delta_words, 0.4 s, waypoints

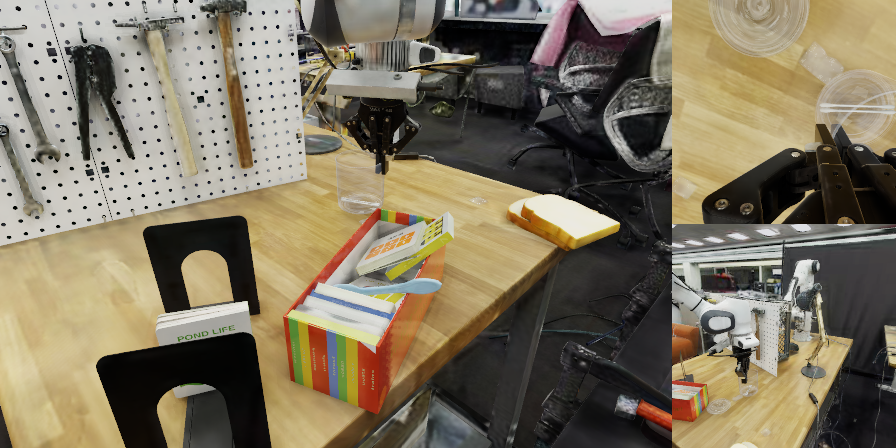R 72 293 733, 0 100 3, -92 -1 38, 6. Camera 393, -2 49 87, 100 3 0

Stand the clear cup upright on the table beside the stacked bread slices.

R right 80 up 50 away 10 tipnear 1 close 6
